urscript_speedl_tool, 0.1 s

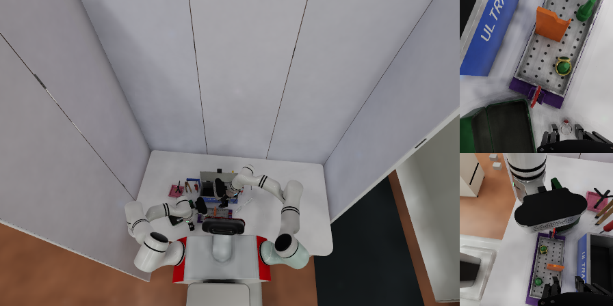R -35 1285 504, -37 93 -6, -14 0 99, 29. L -200 1430 424, 1 100 1, 33 1 -94, 30. Camera 1447, 1 84 54, 100 -1 0

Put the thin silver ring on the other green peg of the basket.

speedl(in_tool([0.000, 0.000, 0.000, 0.00, 0.00, 0.00]), a=5) # right
rq_move(139) # right
speedl(in_tool([0.000, -0.006, 0.012, 0.00, 0.00, 0.00]), a=5) # left
rq_move(130) # left
